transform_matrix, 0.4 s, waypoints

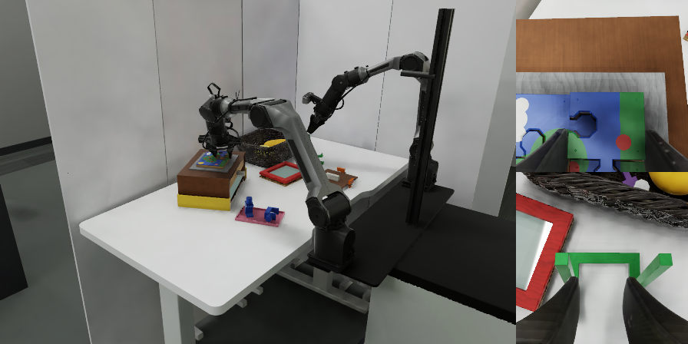R 402 -239 157, 47 10 -88, 28 -96 4, 28. L 513 135 136, 27 -47 -84, -88 -48 -1, 45. Camera -441 1112 636, 59 -71 -38, -77 -64 1
right matrix: 0.835 0.284 0.471 0.402 0.267 -0.958 0.104 -0.239 0.481 0.039 -0.876 0.157; gripper: 0.028
left matrix: 0.398 -0.877 0.269 0.513 -0.738 -0.480 -0.474 0.135 0.545 -0.010 -0.838 0.136; gripper: 0.045

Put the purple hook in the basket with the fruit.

right matrix: 0.814 0.209 0.542 0.373 0.184 -0.978 0.101 -0.239 0.551 0.018 -0.835 0.167
left gripper: 0.034
